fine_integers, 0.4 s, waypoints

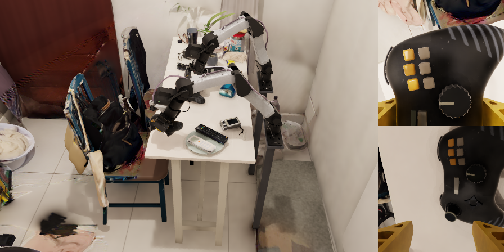R 418 -51 110, 36 11 -93, -93 -7 -37, 54. L 529 331 126, 42 -15 -90, -35 -94 -1, 67. Camera 316 1607 1203, 6 -76 -65, -100 -7 -1
41820,-5083,10980,-20627,18896,-2779,5398,52904,33141,12595,29418,-5318,6947,6750

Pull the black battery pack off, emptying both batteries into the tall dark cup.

39769,-2642,14503,-19459,14990,-2555,4822,52147,30818,16495,27495,-738,6922,4575
